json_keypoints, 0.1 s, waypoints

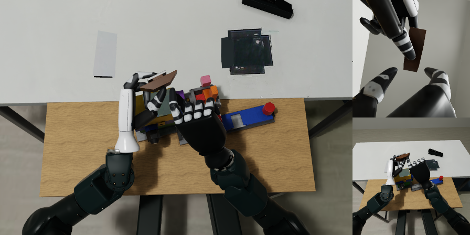R 451 45 303, 89 46 5, -14 16 98, 42, tips 9 66 189, 25 126 187, 7 87 132, -14 98 127, -34 112 121. L 475 77 302, 42 -73 54, 84 54 7, 26, tips 11 102 182, 1 136 195, 15 94 146, 37 102 140, 57 114 131. Camera 180 39 1017, 29 0 -96, 1 -100 0
{"right": {"points": [344.4, -10.3, 297.2, 454.9, 40.1, 272.6, 446.5, 50.1, 332.9], "thumb": [9.0, 66.1, 188.9], "index": [24.9, 125.5, 187.4], "middle": [7.1, 87.2, 131.7], "ring": [-14.5, 98.1, 126.9], "little": [-33.8, 112.1, 120.9]}, "left": {"points": [424.7, 164.7, 237.5, 494.5, 89.7, 304.0, 455.8, 64.9, 300.8], "thumb": [10.8, 101.9, 182.3], "index": [0.8, 135.8, 195.2], "middle": [15.2, 94.1, 146.0], "ring": [37.0, 101.9, 139.6], "little": [57.1, 113.6, 131.4]}}

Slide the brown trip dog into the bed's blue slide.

{"right": {"points": [349.2, -8.2, 299.3, 460.0, 41.9, 271.5, 450.9, 52.6, 338.3], "thumb": [8.8, 67.1, 188.8], "index": [24.7, 124.7, 187.2], "ring": [-14.4, 98.2, 126.8]}, "left": {"points": [425.1, 164.2, 237.9, 483.8, 81.7, 303.1, 467.0, 71.0, 301.5], "index": [0.8, 135.6, 195.2]}}
